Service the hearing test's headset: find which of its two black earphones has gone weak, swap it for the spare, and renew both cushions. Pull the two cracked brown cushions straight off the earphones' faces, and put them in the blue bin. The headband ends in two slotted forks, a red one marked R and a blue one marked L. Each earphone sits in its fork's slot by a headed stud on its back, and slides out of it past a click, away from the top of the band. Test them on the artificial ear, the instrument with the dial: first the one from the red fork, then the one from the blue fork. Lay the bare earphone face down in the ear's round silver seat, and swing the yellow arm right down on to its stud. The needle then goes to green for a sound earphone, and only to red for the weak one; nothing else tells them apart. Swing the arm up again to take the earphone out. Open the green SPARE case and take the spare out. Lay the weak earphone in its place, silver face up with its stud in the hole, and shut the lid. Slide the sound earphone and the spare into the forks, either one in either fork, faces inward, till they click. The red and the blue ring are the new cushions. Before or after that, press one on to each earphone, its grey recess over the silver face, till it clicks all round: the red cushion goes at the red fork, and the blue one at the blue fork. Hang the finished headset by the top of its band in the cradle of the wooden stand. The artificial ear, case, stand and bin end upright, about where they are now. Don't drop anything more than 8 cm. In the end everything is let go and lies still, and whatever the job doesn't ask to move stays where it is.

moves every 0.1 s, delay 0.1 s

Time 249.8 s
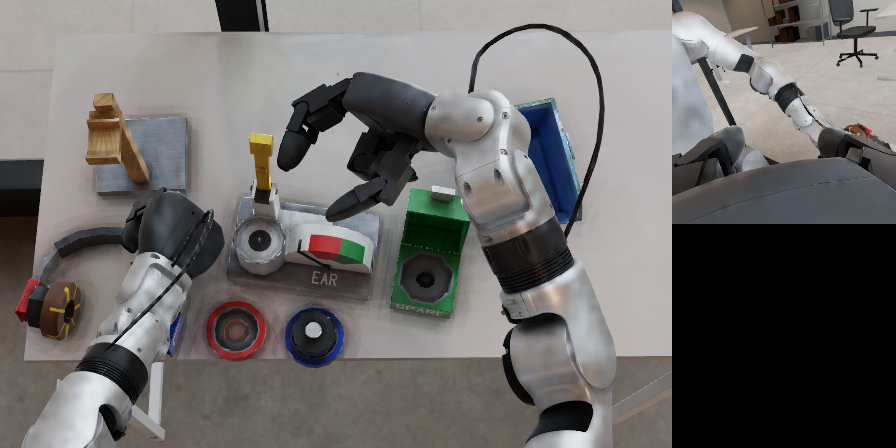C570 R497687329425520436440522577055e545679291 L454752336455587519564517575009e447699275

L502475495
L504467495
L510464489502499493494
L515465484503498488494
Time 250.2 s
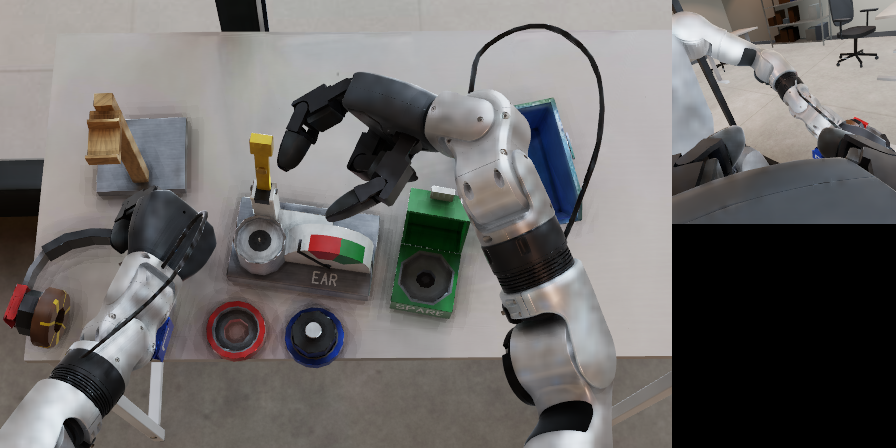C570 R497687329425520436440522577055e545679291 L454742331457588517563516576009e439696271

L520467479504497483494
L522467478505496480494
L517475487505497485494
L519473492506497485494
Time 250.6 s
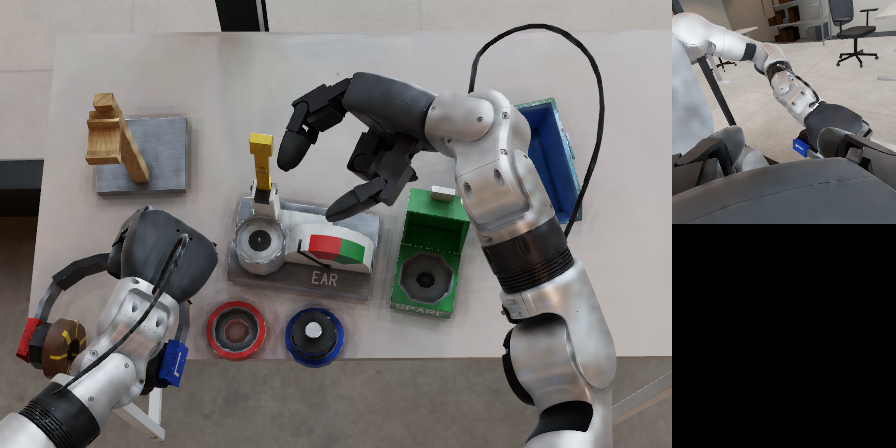C570 R497687329425520436440522577055e545679291 L459735324472594518562504578009e433695265

L522470493506496482494
R505501500502504501500 L527466495506495479494
R510502500503507502500 L530464502506495479494
R509500499503506502500 L522472505505496486494
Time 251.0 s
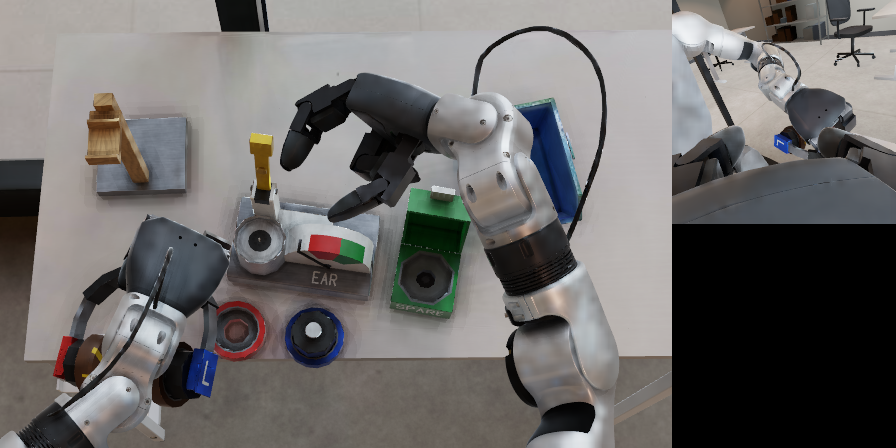C570 R499688329423521440444521580055e547681290 L468726322492597522557487581009e433696263

R511498499504508503500 L522474508504496487494
R516500500505512503500 L525471512505496486494
R517501500505512503500 L526471513505496485494
R516499500506512503500 L525471513505496486494
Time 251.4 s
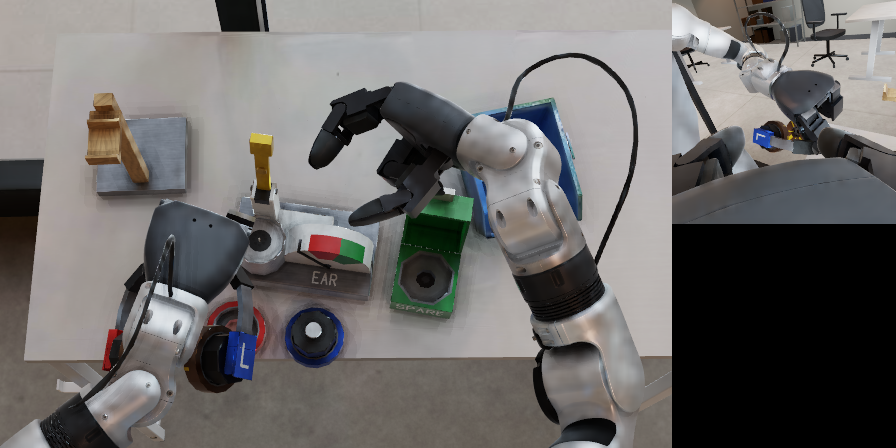C570 R504689329415522451454515587055e553686287 L477719324506597524551476583009e437698267

R518499501507513504500 L526470514505496485494
R518499501506513504500 L525472513505496486494
R518498501507513503500 L524473513504495486494
R520499501507514503500 L525472514504495485494
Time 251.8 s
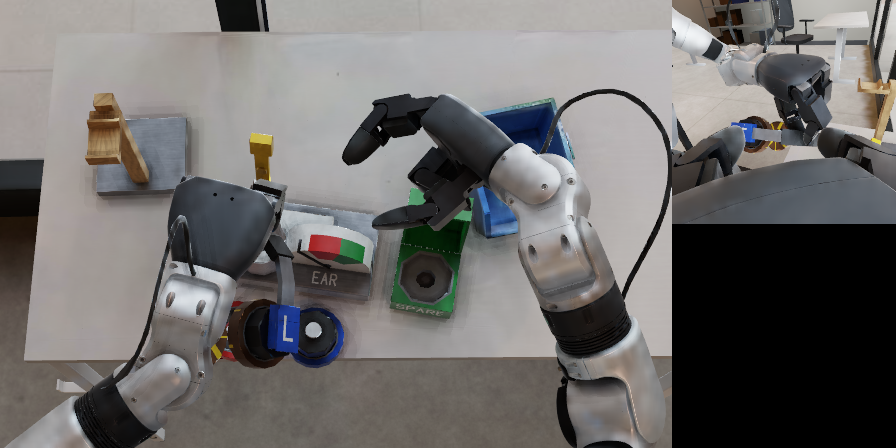C570 R511691330407522469470507595055e559692282 L488710329524593529541464584009e444700273

R519500500506513503500 L523473514505496486494
R520500501506514503500 L522474517505495485494
R522500501507515503500 L524474520505495483494
R519500501506513503500 L520478517505495486494
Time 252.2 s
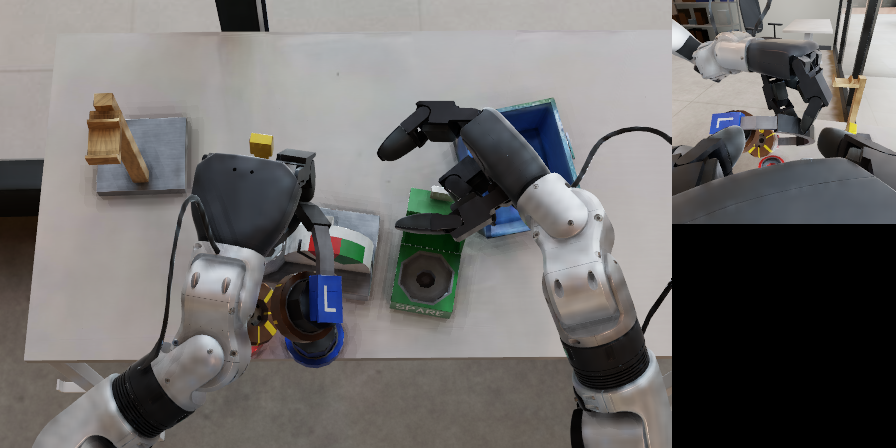C570 R517692330403520485484500599055e561696277 L496703333537587533531455584009e452700277

R521500501507514503500 L517481522504495486494
R524502502508516503500 L519481528505495484494
R519502501506512502500 L515484524504496486494
R512503502506512502512 L512489523504497487494
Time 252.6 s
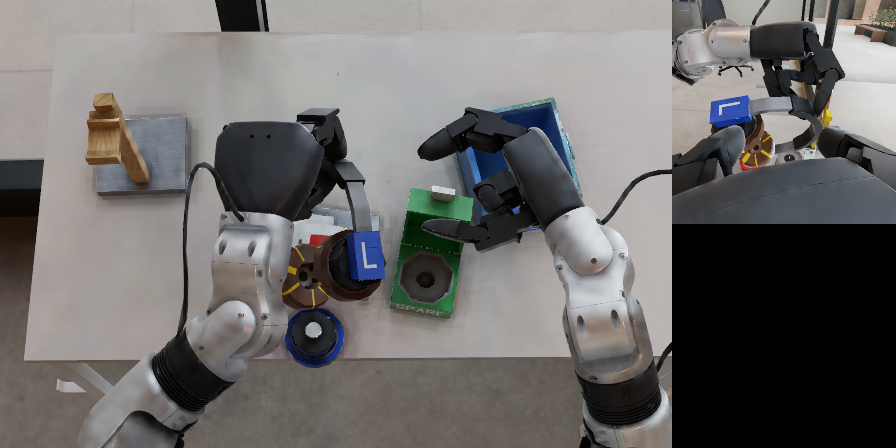C570 R524693331401517502501493600055e562701271 L502699341549578538518448584009e460700280

R508506502506512501512 L509491524504497488494
R507509501505512501510 L511490524505498488494
R506507501505509500508 L510491519504499491494
R502508501504507500523 L508492516504499492494
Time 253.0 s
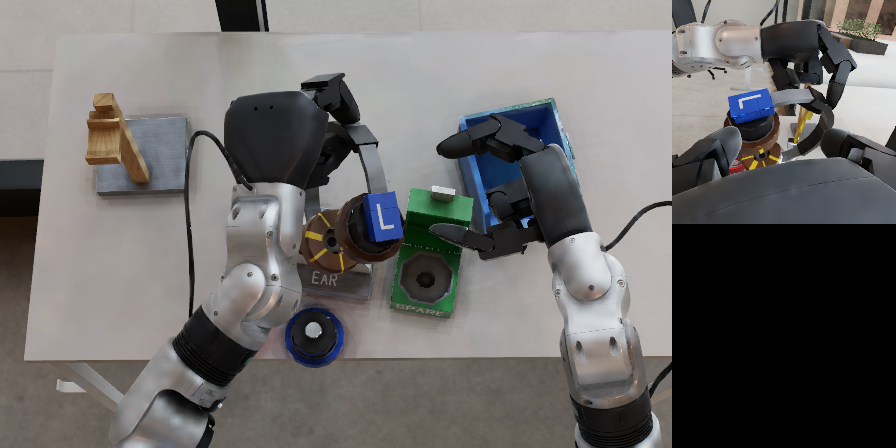C570 R526695331402514515513488598061e561706268 L504698349557571542507445583009e466698282

R499509500503506500522 L508492513504500493494
R497510500503505500518 L509491510504501494494
R496510499502504499512 L508490508504501495494
R496509500502504499509 L509490507503501496494
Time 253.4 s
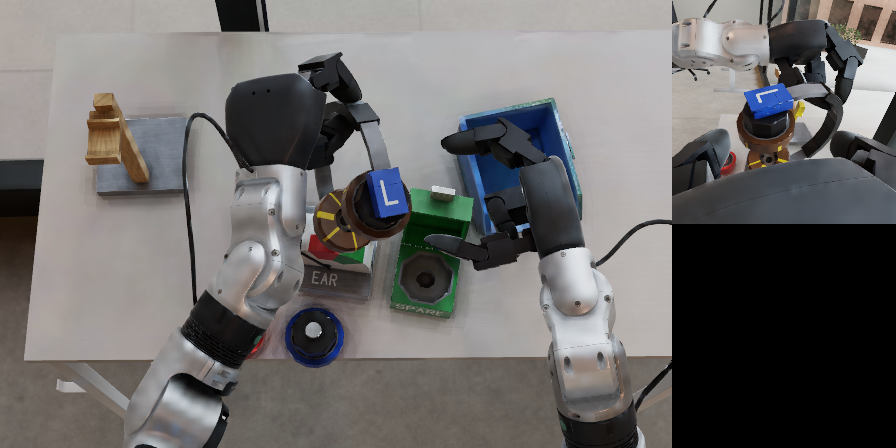C570 R525698332403512522520485597076e558709265 L505698353561566544502443582009e469696283

R495509499501504499507 L509490507503501496494
R495510499501504500506 L510490507504501496494
R496508499501503499505 L509491505504501496494
R498506499501501499505 L508491502503502498494
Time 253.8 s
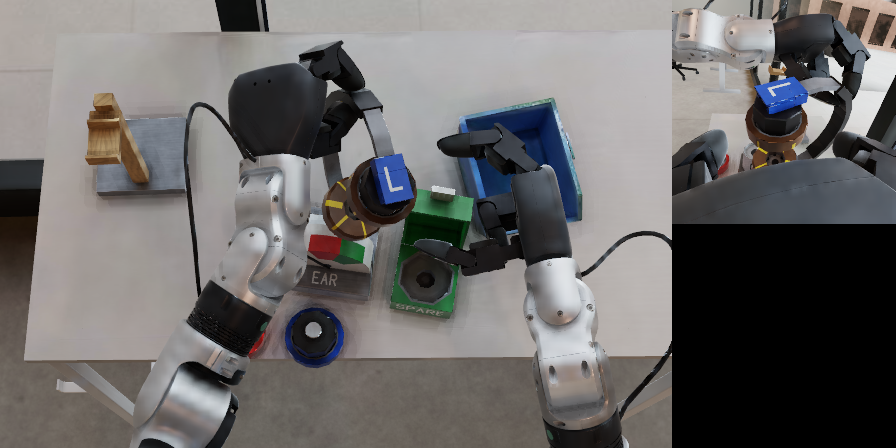C570 R524700332404511527525484595079e556711264 L506698356563563545498443582009e470694284

R499504498500500499505 L507490500503502499494
R499504498 L507489499504503500494
R499504498 L507489499504502500494
R499504498 L507490499504502500494
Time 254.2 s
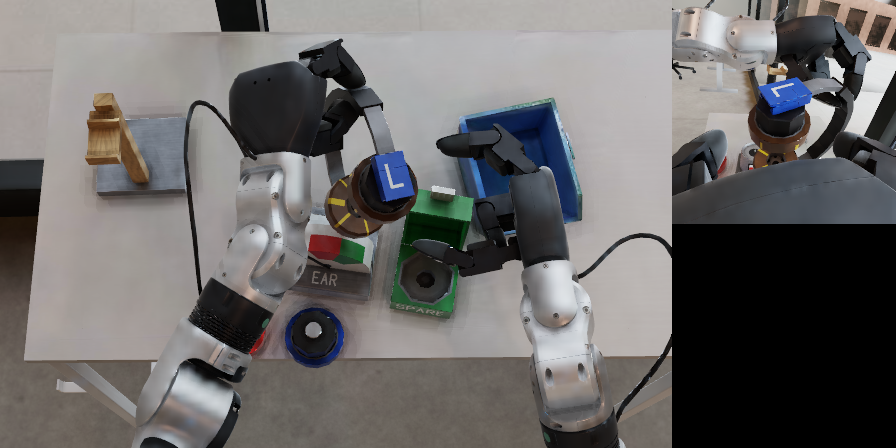C570 R524700332404511527525483595079e556711263 L506698356564563545498442582009e471694284

R499503499 L505492500503502500494
R499502499 L504494499
L503496499
hold
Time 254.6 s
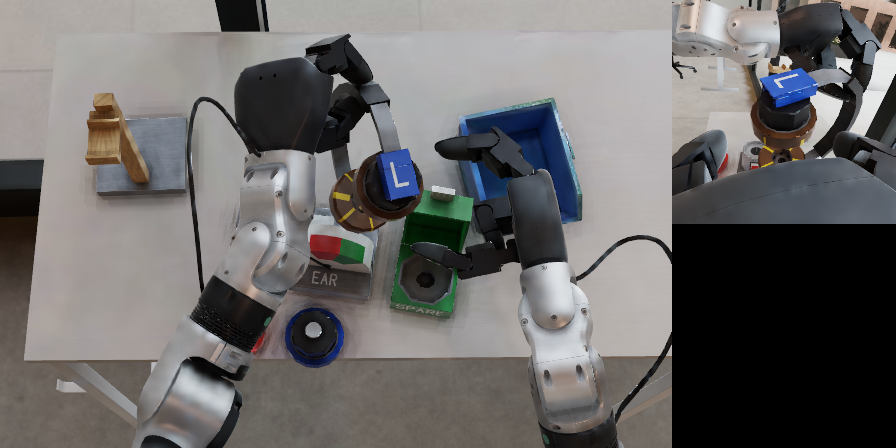C570 R524701331404512527525483596079e556711263 L508696356564561546499440580009e471693285

hold
hold
R495500502
R489500504500500502500
R484501506499499503500
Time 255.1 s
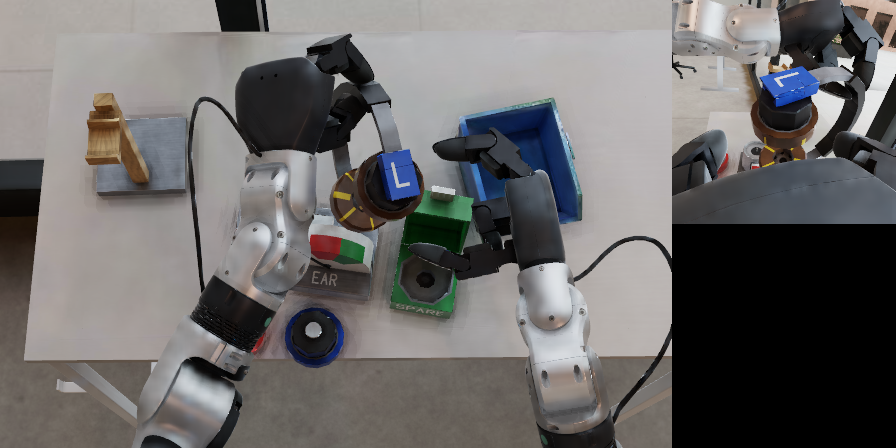C570 R522701332404511527525483595079e555711264 L508696356564561546500440580009e471693285

R484501506
R486501505499499502500
R489501504
R491501504
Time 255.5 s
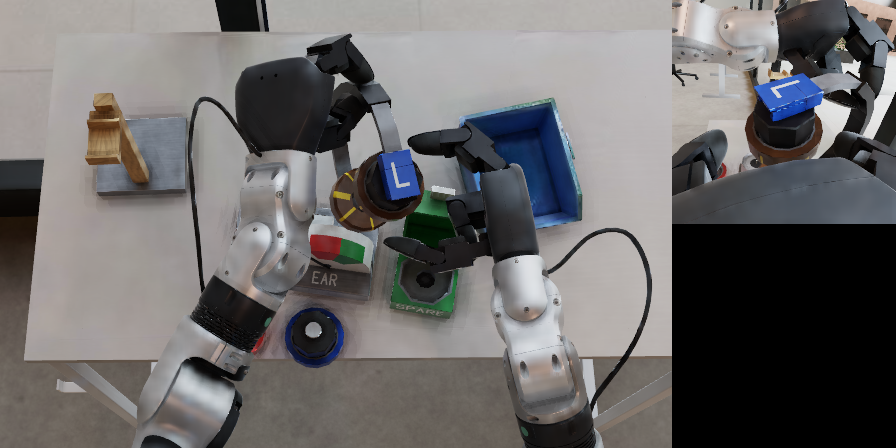C570 R517701333404508526524486596079e551712266 L508696356564561546500440580009e471693285

R491500504499500501500
R491499503
R491499503499499501500
R491500503
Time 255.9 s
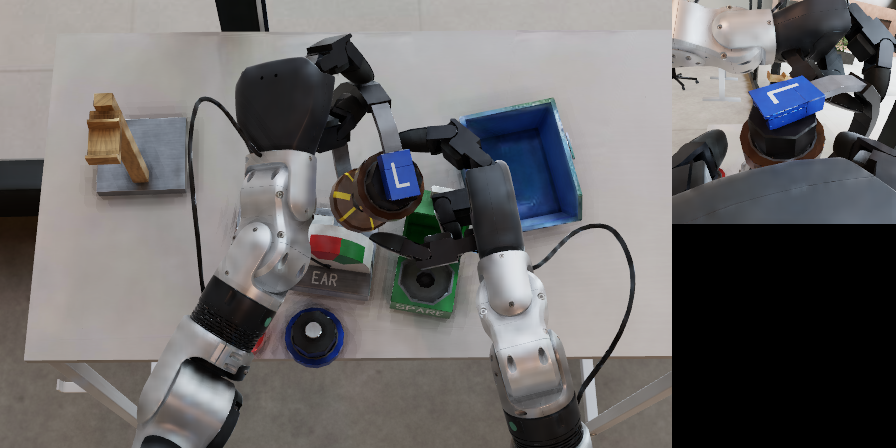C570 R514701334404507526524487596079e550712267 L508696356564561546500440580009e471693285

R494500503
R497500501
R498499501501500501466
R498498501501500501466
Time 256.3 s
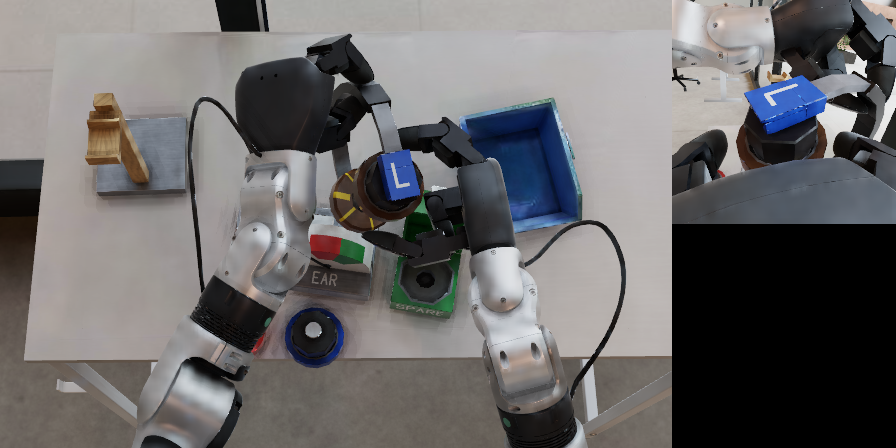C570 R513701335403507525524488596068e549712267 L508696356564561546500440580009e471693285

R499498500501499500475
R500499500500499500488
R499499500500499500488
R499499501500500500488
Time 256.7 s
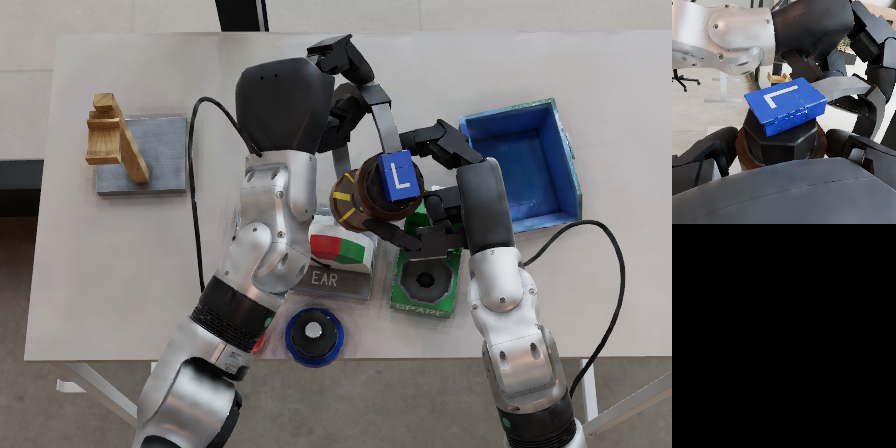C570 R513701335403507525524488596062e549712267 L508696356564561546500440580009e471693285

hold
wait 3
R499502500
R498505501
R497510502
